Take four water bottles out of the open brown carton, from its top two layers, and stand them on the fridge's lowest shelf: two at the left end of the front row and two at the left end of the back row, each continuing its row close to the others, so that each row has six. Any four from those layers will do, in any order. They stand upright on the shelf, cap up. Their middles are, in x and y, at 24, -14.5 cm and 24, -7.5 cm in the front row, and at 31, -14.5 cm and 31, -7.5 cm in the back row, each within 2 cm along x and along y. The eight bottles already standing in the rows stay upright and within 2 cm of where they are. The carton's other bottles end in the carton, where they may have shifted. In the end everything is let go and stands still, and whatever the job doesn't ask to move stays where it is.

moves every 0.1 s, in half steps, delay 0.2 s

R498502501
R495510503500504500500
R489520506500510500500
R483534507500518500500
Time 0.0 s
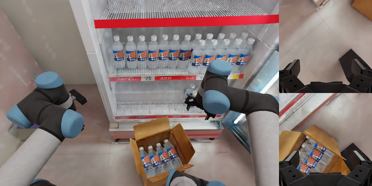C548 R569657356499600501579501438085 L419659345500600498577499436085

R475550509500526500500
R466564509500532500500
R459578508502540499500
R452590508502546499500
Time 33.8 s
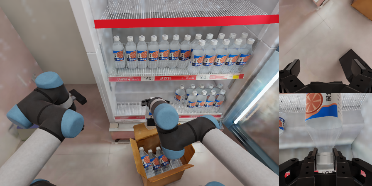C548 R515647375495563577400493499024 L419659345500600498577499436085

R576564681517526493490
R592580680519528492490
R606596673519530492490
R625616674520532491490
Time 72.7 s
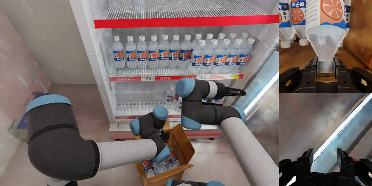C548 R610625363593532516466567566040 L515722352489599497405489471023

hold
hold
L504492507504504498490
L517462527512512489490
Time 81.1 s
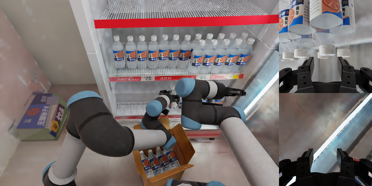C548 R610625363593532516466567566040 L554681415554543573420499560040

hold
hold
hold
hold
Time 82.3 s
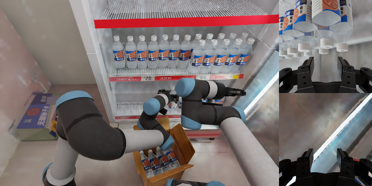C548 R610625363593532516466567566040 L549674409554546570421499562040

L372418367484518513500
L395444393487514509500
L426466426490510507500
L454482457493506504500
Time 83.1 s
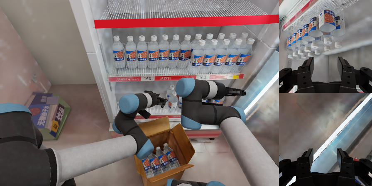C548 R610625363593532516466567566040 L528658387557557559429500570040

hold
hold
hold
hold
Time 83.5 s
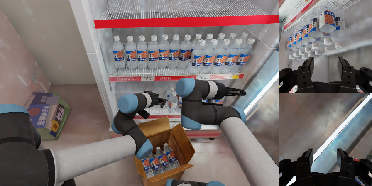C548 R610625363593532516466567566040 L527658386557558558429500570040

hold
hold
hold
hold
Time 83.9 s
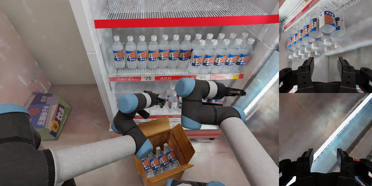C548 R610625363593532516466567566040 L527658386557558558429500570040

hold
hold
hold
hold
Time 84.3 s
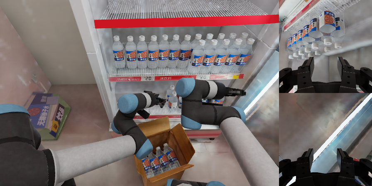C548 R610625363593532516466567566040 L527658386557558558429500570040

hold
hold
hold
hold
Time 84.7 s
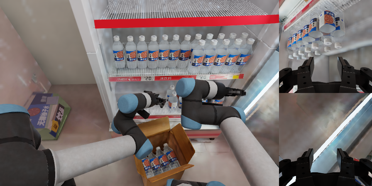C548 R610625363593532516466567566040 L527658386557558558429500570040

done
